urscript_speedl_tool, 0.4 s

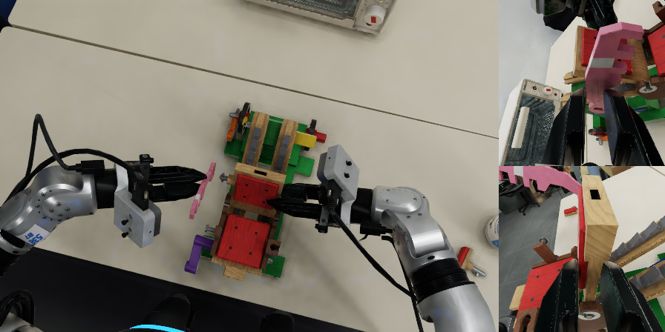R 37 649 130, -96 23 15, 24 42 88, 14. L -68 609 142, 93 33 14, -18 77 -62, 13. Camera 808, 0 97 26, 100 0 0

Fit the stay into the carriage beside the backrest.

speedl(in_tool([0.000, 0.000, 0.000, 0.00, 0.00, 0.00]), a=5) # right
rq_move(255) # right
speedl(in_tool([0.003, 0.000, 0.001, 0.00, 0.00, -0.01]), a=5) # left
rq_move(255) # left
